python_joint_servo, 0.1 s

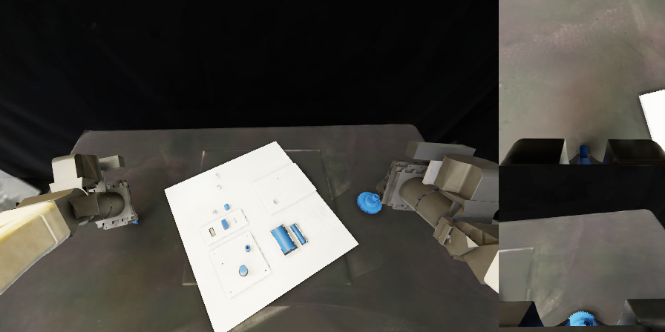R joints -9 83 46 3 1 0, 391 -317 92, 81 -15 -56, -18 -98 0, 26. L joints 11 104 67 -24 0 0, 386 321 26, 47 9 -88, 18 -98 0, 7. Camera 173 26 553, 56 -3 -83, -7 -100 -1
right.servo_j([-0.163, 1.452, 0.797, 0.059, 0.010, 0.005])
right.gripper.move(0.026)
left.servo_j([0.183, 1.819, 1.167, -0.425, 0.001, -0.002])
left.gripper.move(0.007)

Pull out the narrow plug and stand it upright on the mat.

right.gripper.move(0.027)
left.servo_j([0.183, 1.819, 1.166, -0.424, 0.001, -0.002])
left.gripper.move(0.021)
